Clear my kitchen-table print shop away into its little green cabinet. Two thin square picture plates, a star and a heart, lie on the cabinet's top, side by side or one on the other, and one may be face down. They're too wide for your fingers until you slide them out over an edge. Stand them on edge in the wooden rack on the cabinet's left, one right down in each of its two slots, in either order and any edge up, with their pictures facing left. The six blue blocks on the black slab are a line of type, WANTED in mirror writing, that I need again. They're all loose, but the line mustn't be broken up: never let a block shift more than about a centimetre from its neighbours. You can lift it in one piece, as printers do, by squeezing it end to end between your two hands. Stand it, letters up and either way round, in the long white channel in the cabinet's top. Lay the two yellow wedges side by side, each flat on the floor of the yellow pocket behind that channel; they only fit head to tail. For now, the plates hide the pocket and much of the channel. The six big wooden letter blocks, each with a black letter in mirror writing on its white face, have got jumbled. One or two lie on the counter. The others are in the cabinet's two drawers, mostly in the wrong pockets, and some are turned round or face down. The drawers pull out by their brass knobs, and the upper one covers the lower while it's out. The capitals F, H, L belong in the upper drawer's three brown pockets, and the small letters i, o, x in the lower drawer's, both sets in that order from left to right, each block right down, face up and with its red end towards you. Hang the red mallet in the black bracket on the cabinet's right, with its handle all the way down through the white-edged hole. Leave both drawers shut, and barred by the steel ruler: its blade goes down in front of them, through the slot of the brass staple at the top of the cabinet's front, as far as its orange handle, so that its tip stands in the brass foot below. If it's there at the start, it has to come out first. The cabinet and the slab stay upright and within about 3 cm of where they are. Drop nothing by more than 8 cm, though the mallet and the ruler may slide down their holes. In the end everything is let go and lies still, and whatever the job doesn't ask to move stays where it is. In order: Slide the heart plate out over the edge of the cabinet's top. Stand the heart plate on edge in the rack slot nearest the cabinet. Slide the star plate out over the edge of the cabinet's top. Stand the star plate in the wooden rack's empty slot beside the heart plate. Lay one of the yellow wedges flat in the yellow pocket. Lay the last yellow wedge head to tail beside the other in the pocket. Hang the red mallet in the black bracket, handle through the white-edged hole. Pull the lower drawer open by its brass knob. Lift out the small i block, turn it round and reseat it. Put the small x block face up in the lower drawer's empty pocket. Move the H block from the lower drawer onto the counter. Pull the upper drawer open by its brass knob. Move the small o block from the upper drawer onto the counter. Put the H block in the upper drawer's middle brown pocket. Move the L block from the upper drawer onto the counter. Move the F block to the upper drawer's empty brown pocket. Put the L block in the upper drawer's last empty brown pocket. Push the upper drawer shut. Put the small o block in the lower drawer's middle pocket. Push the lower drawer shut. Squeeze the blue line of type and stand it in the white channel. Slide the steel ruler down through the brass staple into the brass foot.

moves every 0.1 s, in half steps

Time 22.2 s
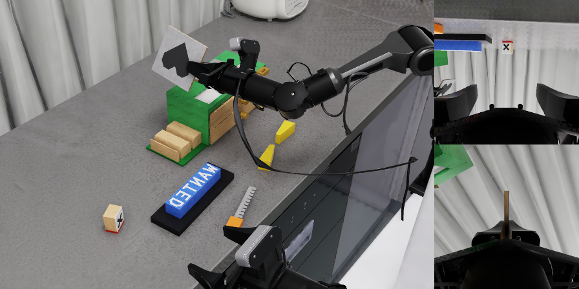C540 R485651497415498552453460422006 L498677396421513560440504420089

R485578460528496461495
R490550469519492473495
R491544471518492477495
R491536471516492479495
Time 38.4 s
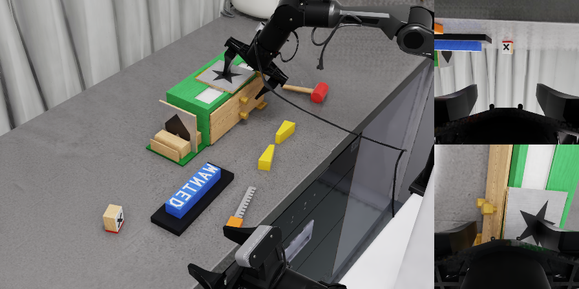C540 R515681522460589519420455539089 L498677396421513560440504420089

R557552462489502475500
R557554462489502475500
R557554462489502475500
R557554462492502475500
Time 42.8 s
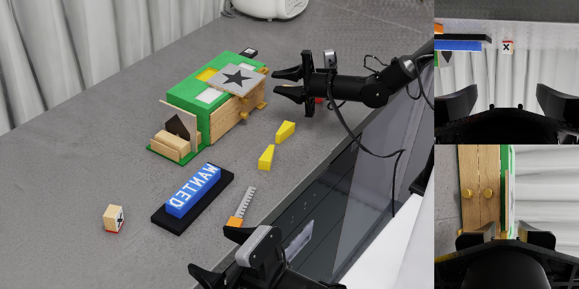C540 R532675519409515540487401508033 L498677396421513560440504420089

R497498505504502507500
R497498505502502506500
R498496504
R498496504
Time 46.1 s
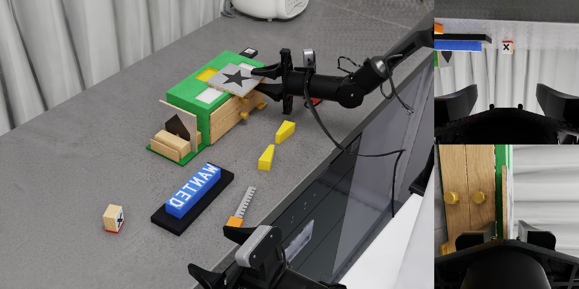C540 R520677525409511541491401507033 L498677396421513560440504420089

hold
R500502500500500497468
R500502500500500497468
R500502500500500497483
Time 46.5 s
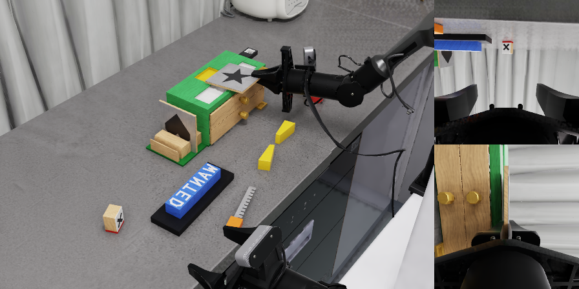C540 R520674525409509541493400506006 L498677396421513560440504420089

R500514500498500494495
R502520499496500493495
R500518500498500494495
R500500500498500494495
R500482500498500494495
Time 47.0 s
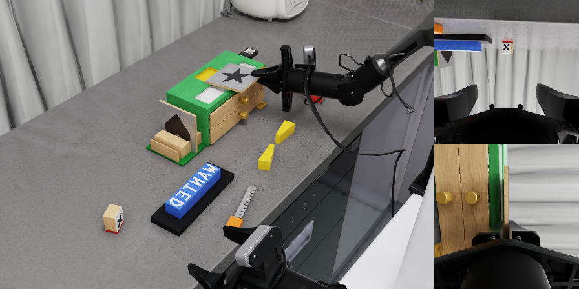C540 R520674525409510541492401506006 L498677396421513560440504420089

R503468500
R503456500
R501462502
R500466503502502506495
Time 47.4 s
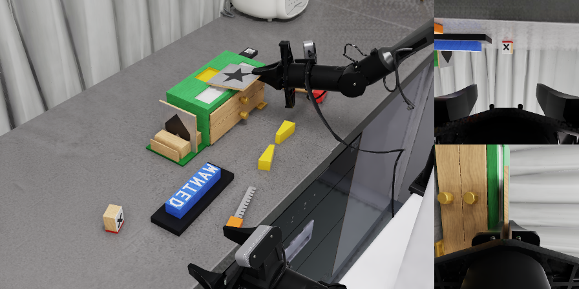C540 R521672525410516540486401509006 L498677396421513560440504420089

R498468504505502509495
R498468504505502509495
R500468503505500509495
R498470501505500509495
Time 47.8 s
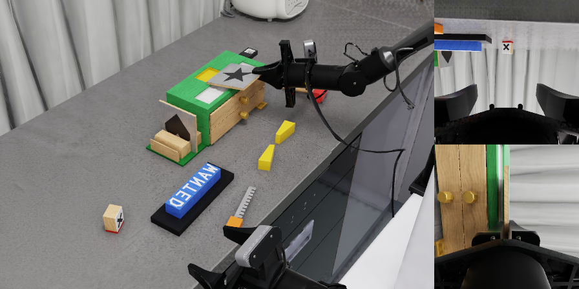C540 R521672525410517540486401509006 L498677396421513560440504420089

R497470503505500509495
R497476503505500509495
R498480501504500507495
R501488502
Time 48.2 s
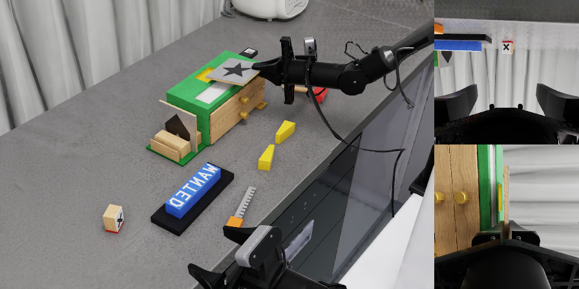C540 R520669525410513541489401508006 L498677396421513560440504420089

R501494502
hold
hold
hold
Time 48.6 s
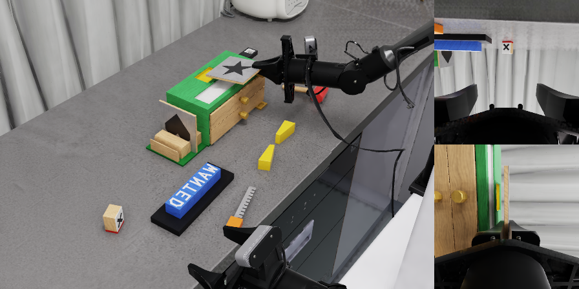C540 R520669525409512541490401507006 L498677396421513560440504420089

R484482484517500499495
R471460469533498499495
R460444458546498495495
R456442454550498494495
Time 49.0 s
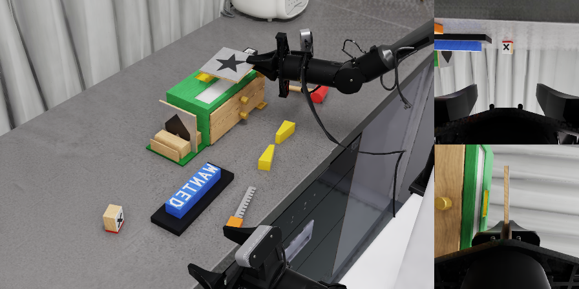C540 R516661521409505540490401489006 L498677396421513560440504420089

R455444452552500493495
R455448452549504493495
R452452449548504491495
R451454445546506490495
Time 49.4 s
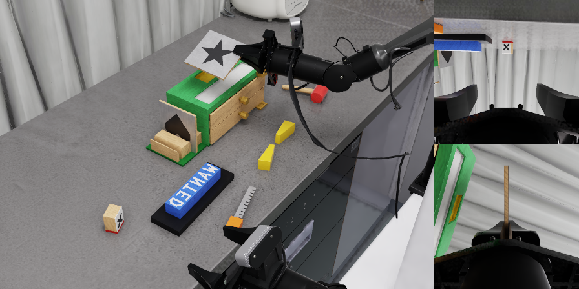C540 R509651515409496541488407465006 L498677396421513560440504420089

R448458442547506487495
R446462438547506487495
R443470435544506484495
R442476431543506482495
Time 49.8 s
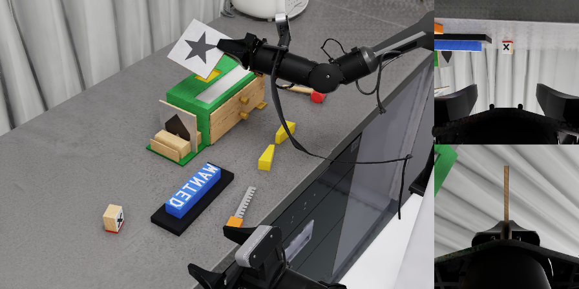C540 R499642505410489543481421441006 L498677396421513560440504420089

R459490448530502486495
R458502447529502481495
R451508439532502479495
R444520430537502472495
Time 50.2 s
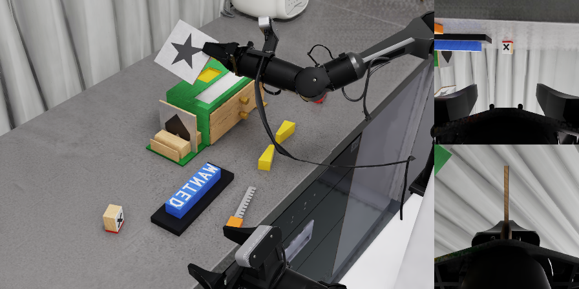C540 R492641499412490546472434431006 L498677396421513560440504420089

R444532424540502467495
R449542430540502464495
R454546436539502462495
R458548441536500462495
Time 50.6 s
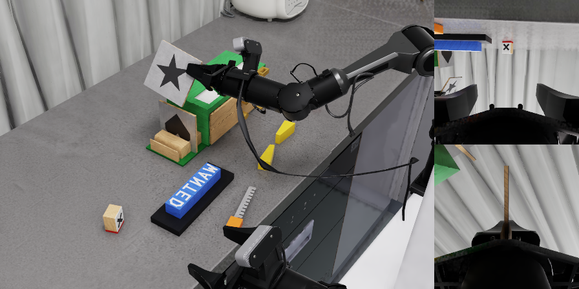C540 R484649491413497549457455422006 L498677396421513560440504420089

R462546443536498462495
R473528452527494473495
R476524455523492475495
R477518457523490478495
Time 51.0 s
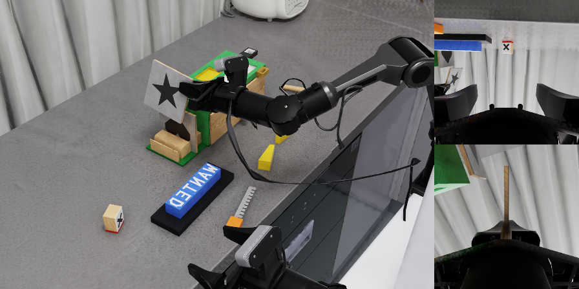C540 R481656487415505553447474419006 L498677396421513560440504420089

R476518455523490478495
R480508457516488484495
R482504457513486487495
R482500460514484488495
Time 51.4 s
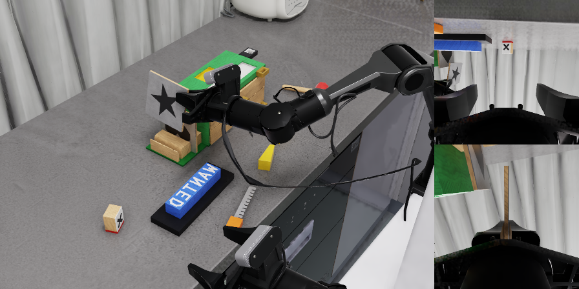C540 R480661486417510555444485419006 L498677396421513560440504420089

R482498460514484488495
R481498459512484490495
R482498457512484490495
R482496457511484491495
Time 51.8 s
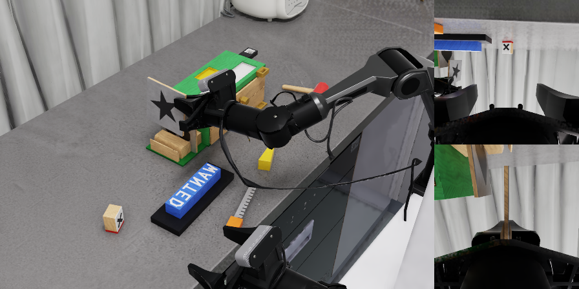C540 R479664485419513557442492419006 L498677396421513560440504420089

R481494459512482493495
R482488460509482495495
R485484460507482499495
R486480462506482500495
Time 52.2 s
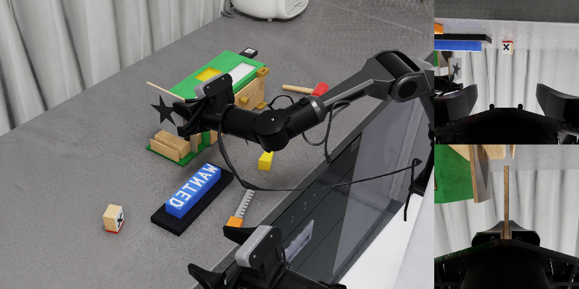C540 R478666484419514557442497419006 L498677396421513560440504420089

R486478462504482502495
R486476462504480502495
R486478462504480502495
R487480466504482502495
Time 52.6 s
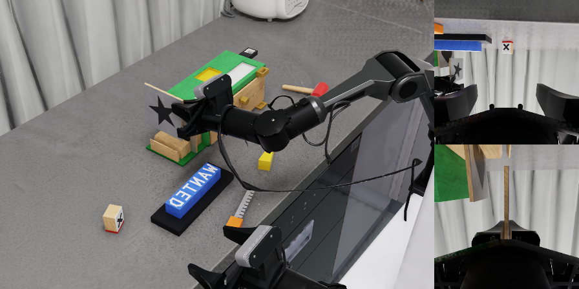C540 R477665482417514555444497417006 L498677396421513560440504420089

R491482474501486502495
R496488485501492502495
R499496496
hold
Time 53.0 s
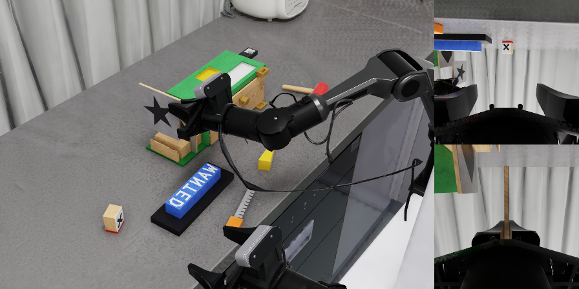C540 R476663479415512551449498414006 L498677396421513560440504420089

hold
R501504502
R501502502
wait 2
R502516506499504498495
R503528510499506496495
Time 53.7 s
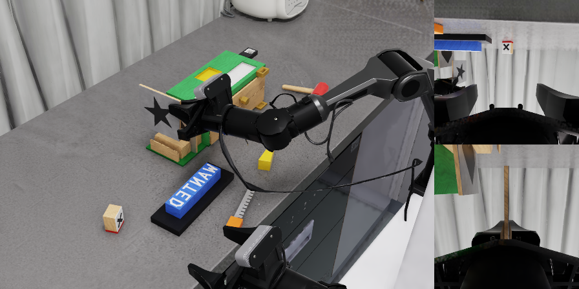C540 R476664480415513551449498414006 L498677396421513560440504420089

R506534513499508496495
R505530512499508496495
R502534512499508496495
R502534512499506496495
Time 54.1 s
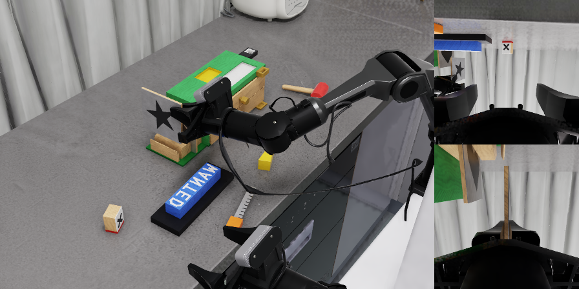C540 R477666481416514552447499415006 L498677396421513560440504420089

R503532510499506496495
R503532510499506496495
R502530512499508496495
R502532512499508496495
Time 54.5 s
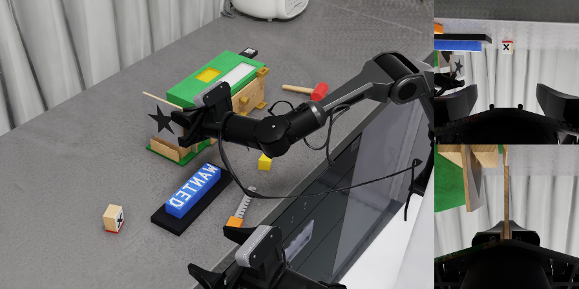C540 R477670481417516553446499416006 L498677396421513560440504420089

R502528512499508496495
R502520509500506497495
R502512509
R502508506
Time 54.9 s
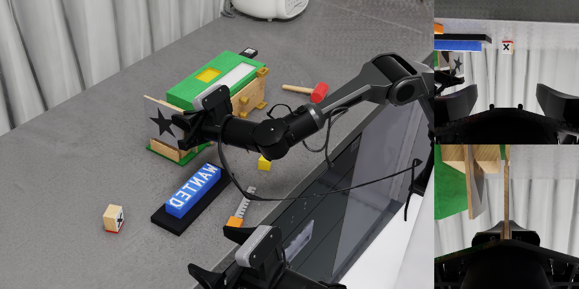C540 R477672482418517554445500417006 L498677396421513560440504420089

R502508506
R501508507
R501508504
R500504503
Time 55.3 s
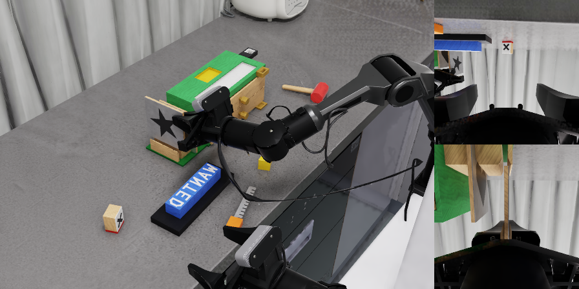C540 R478673482419517556444500417006 L498677396421513560440504420089

hold
hold
hold
hold
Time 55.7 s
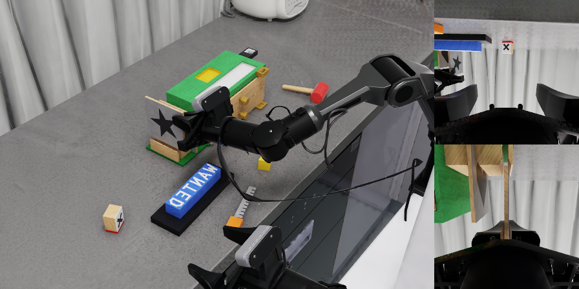C540 R478673482419517556443500418006 L498677396421513560440504420089

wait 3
R500506500
R500512500
R501516502
R501518502
R501524502
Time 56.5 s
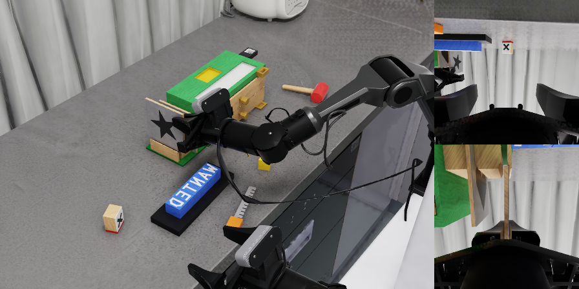C540 R478674482419517556443499418006 L498677396421513560440504420089

R501530502
R501530502
R500528500
R500530497
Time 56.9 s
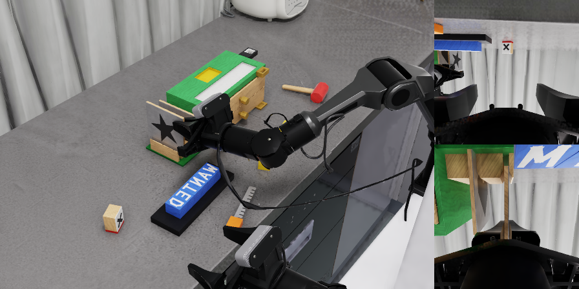C540 R478677483419517557442499418006 L498677396421513560440504420089

R500530497
R500528497
R500520497
R500514497
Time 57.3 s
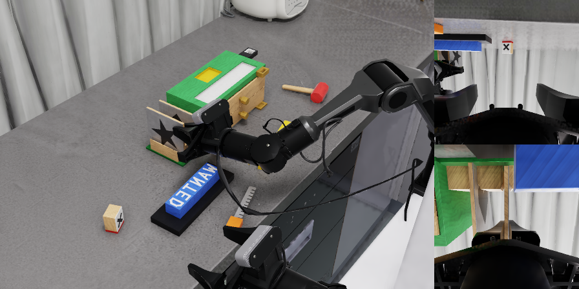C540 R477681483419517557443500418006 L498677396421513560440504420089

R502510496
R502508496
R502506496
R502506496
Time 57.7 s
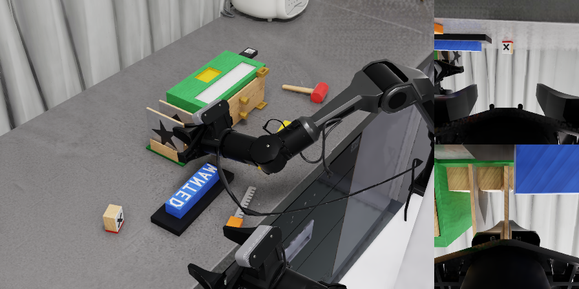C540 R478681483419517557443500418006 L498677396421513560440504420089

R502506496
R500504497
hold
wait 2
R502500499500500500518
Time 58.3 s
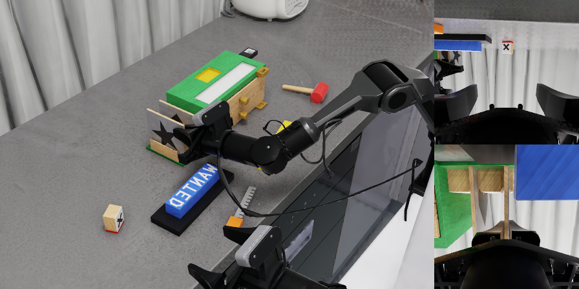C540 R478681483419517556443500418008 L498677396421513560440504420089

R502502499500500500518
R500502500500500500512
hold
R501502504
R501502504
R501502504
R518500493
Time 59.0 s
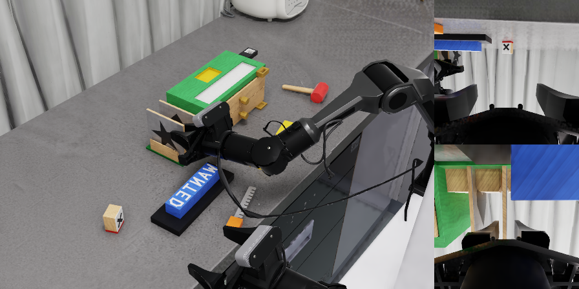C540 R478682482419517556443501418022 L498677396421513560440504420089

R533496480499500498500
R547490469
R550480463
R559490487495500497500
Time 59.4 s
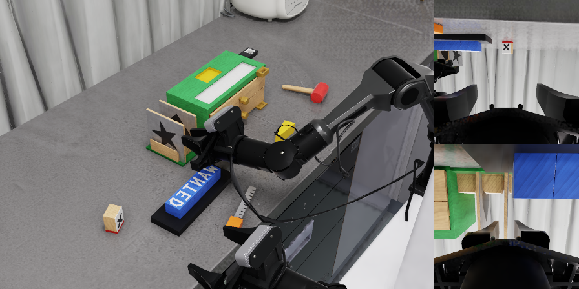C540 R485681477418518555445502417022 L498677396421513560440504420089

R568504513494500492500
R576512535493500488500
R577518539493498488500
R575518539493496488500
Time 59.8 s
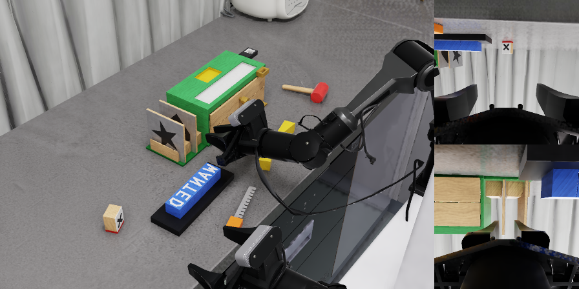C540 R496682481419524554445502416022 L498677396421513560440504420089

R572518539493496488500
R572518539494496487509
R573520538493496485509
R573522538493496485524
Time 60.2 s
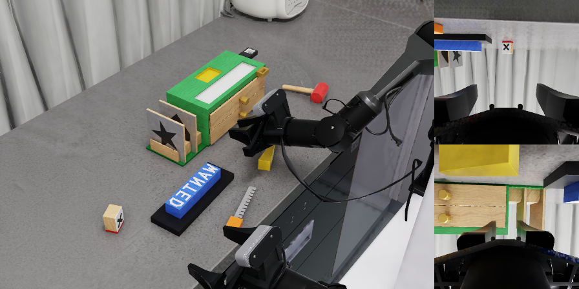C540 R511683487419532549449503414036 L498677396421513560440504420089

R573526538493496485520
R572526539493496485529
R572526539493496485521
R569526539493496485525
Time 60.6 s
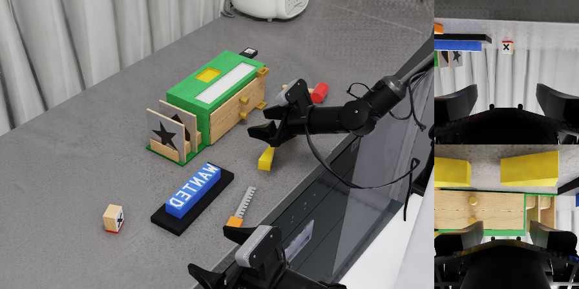C540 R523683493419538545452502412073 L498677396421513560440504420089

R568528537493496485516
R545528525495498488507
R539532525495498488500
R537534526495498488500
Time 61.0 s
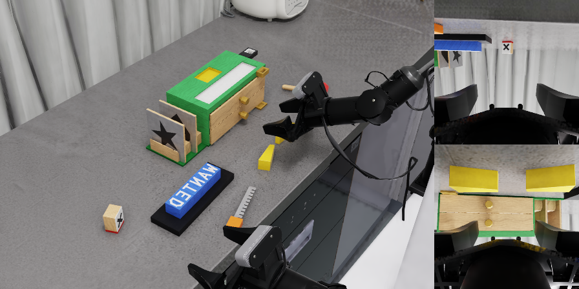C540 R532684497419542541455501410084 L498677396421513560440504420089

R539536528494498487500
R527534519494500490500
R521534516495500491500
R518534516495502491500
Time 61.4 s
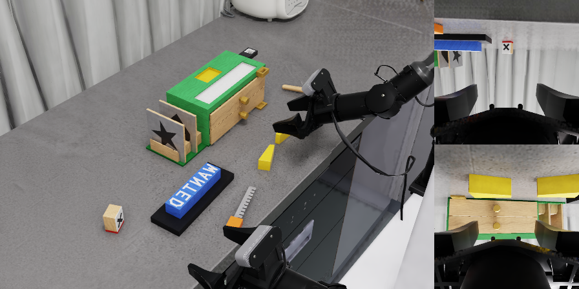C540 R536685500418544538458500409084 L498677396421513560440504420089

R517534517497502490500
R516534516495502488500
R516534516494502490500
R516534516495504491500
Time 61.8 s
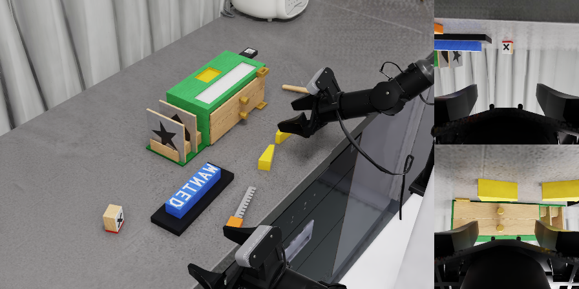C540 R539686501418545536460500408084 L498677396421513560440504420089

R514534517495504491500
R510532515495504491500
R507532512495504491500
R505530509495506491500
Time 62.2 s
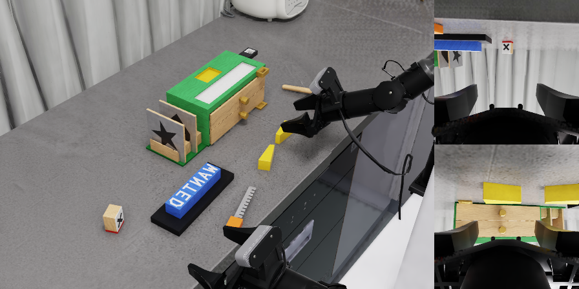C540 R541687502418546534461500408084 L498677396421513560440504420089

R502528509496506493500
R502528509496508493500
R502528509496508493500
R501528510496508493500
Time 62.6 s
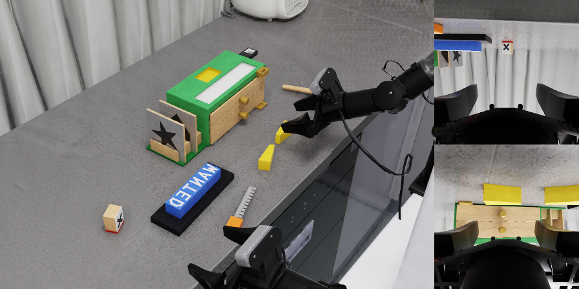C540 R541687502419547535461500408084 L498677396421513560440504420089

R501524510496506493500
R500516506496504495500
R500506506
hold
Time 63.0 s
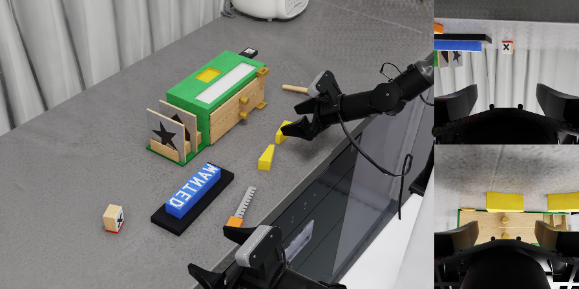C540 R541690503421549536459499409084 L498677396421513560440504420089

hold
hold
hold
hold
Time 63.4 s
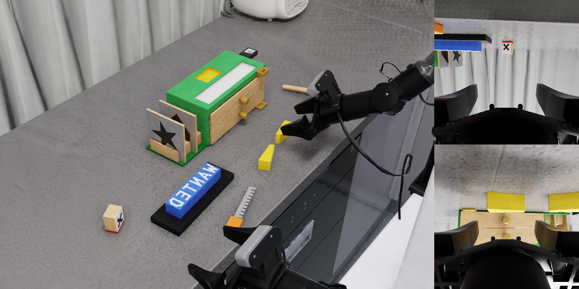C540 R541690504421549536458499409084 L498677396421513560440504420089

hold
hold
hold
R493512504501502502500
R485522507
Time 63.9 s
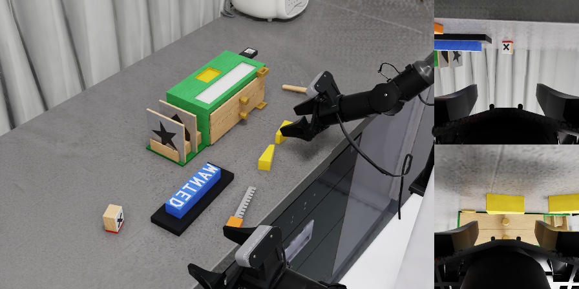C540 R541692504421550536458499409084 L498677396421513560440504420089

R482522510
R486512509
R489506509
R489504509504500505500
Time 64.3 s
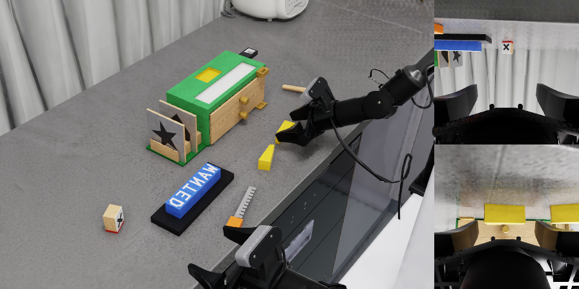C540 R539696504422551536458499409084 L498677396421513560440504420089

R488504507504500505500
R488504507504500505500
R488504507504502505500
R488502507502502506500
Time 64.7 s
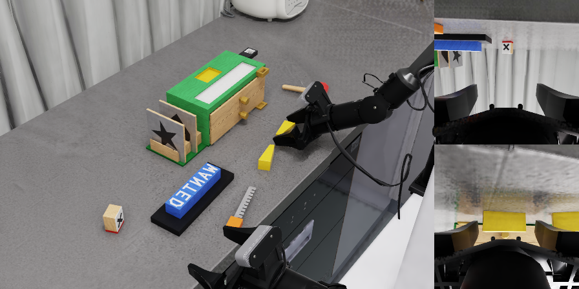C540 R537699505422552535458500409084 L498677396421513560440504420089

R491496508502502506500
R494490505504500507500
R495486507504500507500
R497486505504502507500
